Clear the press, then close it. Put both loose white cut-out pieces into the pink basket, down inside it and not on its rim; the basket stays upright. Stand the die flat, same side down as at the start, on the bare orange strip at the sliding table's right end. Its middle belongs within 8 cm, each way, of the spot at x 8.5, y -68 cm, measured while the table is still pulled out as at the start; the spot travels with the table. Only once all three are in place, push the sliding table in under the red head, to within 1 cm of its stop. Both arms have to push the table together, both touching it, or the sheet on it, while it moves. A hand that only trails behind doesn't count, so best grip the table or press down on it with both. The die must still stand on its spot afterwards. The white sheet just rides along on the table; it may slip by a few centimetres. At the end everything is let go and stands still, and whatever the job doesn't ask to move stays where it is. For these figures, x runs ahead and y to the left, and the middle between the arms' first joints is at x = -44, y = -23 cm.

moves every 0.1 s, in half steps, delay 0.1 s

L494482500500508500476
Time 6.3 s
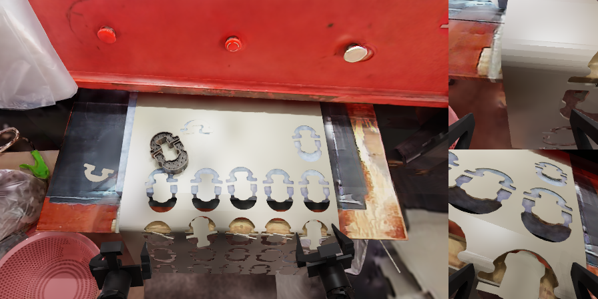C563 R570683285490535593594473521089e598675129 L451698276495561579600497508089e465682126

R496502498 L486464497500518500476
R496504498 L472442494500528502486
R496502500 L470424494502534504500
R496502500 L470422502502538504500e338476516
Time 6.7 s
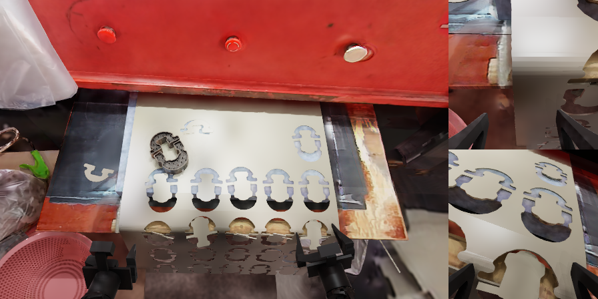C563 R570683285490535593594473521089e598675129 L447692275506561579600496495063e454681126

R496502500 L469426508502540504500e324466527
L466436522500546504500e310456544
L461438533500550504500e297444561
L454448555502554506500e285432582
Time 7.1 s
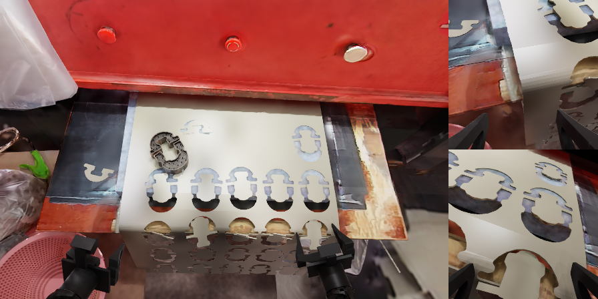C563 R570683285490535593594473521089e598675129 L444681276522560577597497475064e431677129

L449458570502558504500e278418602
L446468584502560504500e280408620
L441476598502562504500e285398636
L436480610502562506500e294390651
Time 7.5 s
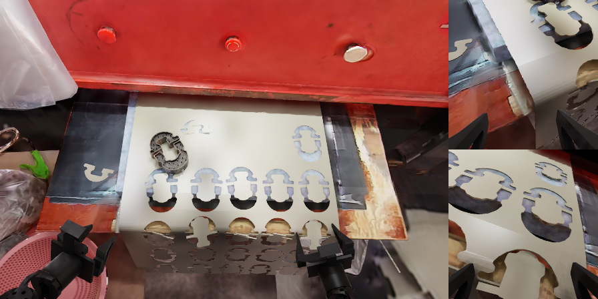C563 R570683285490535593594473521089e598675129 L440679282536560571590498456064e410671138

L433484617502564506500e303384664
L431488623500566506500e316378675
L429488623499564508500e336380678
L430486607501554508500e368394655
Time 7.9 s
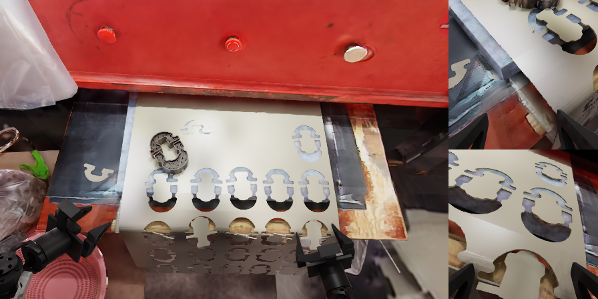C563 R570683285490535593594473521089e598675129 L437679291551560562579498438064e392663152

L431484597499554516500e379386649
L433484585498554524500e395388639
L445484568498548526500e414396626
L450484554498540526500e434412605
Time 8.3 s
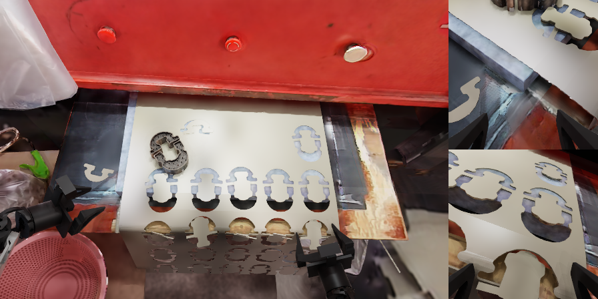C563 R570683285490535593594473521089e598675129 L432679302561562549562500422064e378652169

L454488549498536526500e449426592
L459486541500530522500e464442576
L467488538501528520500e477458570
L474488532501524518500e486472559
